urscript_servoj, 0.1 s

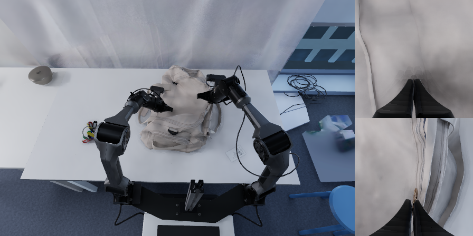R joints 26 104 -95 3 65 22, 390 -102 192, 33 17 -93, 7 -99 -15, 2. L joints -13 105 -71 -41 40 39, 405 121 97, 31 -45 -84, -45 -85 29, 0. Camera -148 43 945, 51 1 -86, 1 -100 -1
servoj([0.4578, 1.8135, -1.6528, 0.0441, 1.1358, 0.3885]) # right
rq_move(250) # right
servoj([-0.2240, 1.8388, -1.2338, -0.7104, 0.7037, 0.6779]) # left
rq_move(255) # left

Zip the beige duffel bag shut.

servoj([0.4549, 1.7944, -1.6573, 0.0346, 1.1357, 0.3855]) # right
rq_move(255) # right
servoj([-0.2264, 1.8574, -1.2206, -0.6967, 0.6972, 0.6721]) # left
